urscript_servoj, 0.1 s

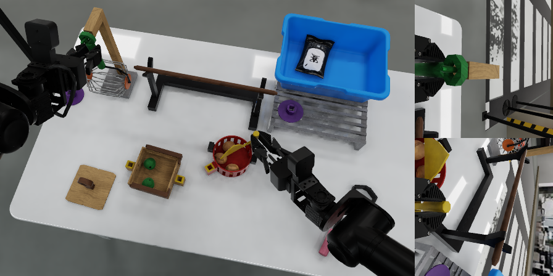R joints -32 -42 78 -85 -48 -11 -9, 504 -43 89, 72 61 -34, 65 -76 1, 16. L joints -9 49 -5 -102 57 39 14, 604 396 228, 87 -2 -49, -2 -100 0, 20. Camera 142 22 896, 39 7 -92, 18 -98 0
servoj([-0.5588, -0.7290, 1.3531, -1.4898, -0.8356, -0.1957, -0.1511]) # right
rq_move(214) # right
servoj([-0.1564, 0.8500, -0.0931, -1.7747, 0.9959, 0.6826, 0.2476]) # left
rq_move(203) # left

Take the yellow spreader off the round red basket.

servoj([-0.5828, -0.7777, 1.3455, -1.5791, -0.8589, -0.1475, -0.1689]) # right
rq_move(248) # right
servoj([-0.1376, 0.8498, -0.0882, -1.7771, 0.9958, 0.6663, 0.2432]) # left
rq_move(136) # left
